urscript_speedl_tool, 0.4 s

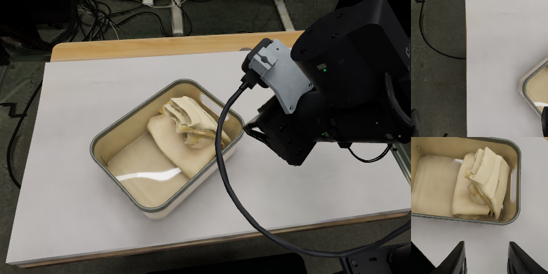R 93 336 237, -46 76 46, 62 -9 78, 35. L -309 244 252, -5 88 46, 99 -1 14, 98. Camera 565, 4 85 53, 100 -5 0

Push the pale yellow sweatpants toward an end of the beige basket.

speedl(in_tool([0.029, 0.011, 0.064, 0.14, 0.00, -0.09]), a=5) # right
rq_move(255) # right
speedl(in_tool([0.000, 0.000, 0.000, 0.00, 0.00, 0.00]), a=5) # left
rq_move(0) # left
